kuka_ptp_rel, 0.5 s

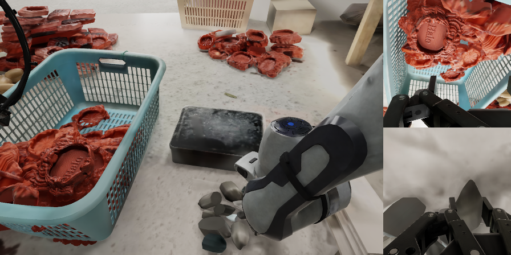R joints 33 5 -9 -161 5 166 -62, 335 -158 23, 0 0 -100, -99 16 0, 35. L joints 3 -63 8 -160 5 125 4, 344 365 390, 47 1 -88, -2 100 0, 88. Camera -4 36 672, 75 -4 -66, -5 -100 0

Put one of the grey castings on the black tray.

R: PTP_REL {A1 -1.30, A2 -11.52, A3 -0.22, A4 2.51, A5 -4.93, A6 -13.92, A7 3.12}
R: GRIP(0.0)
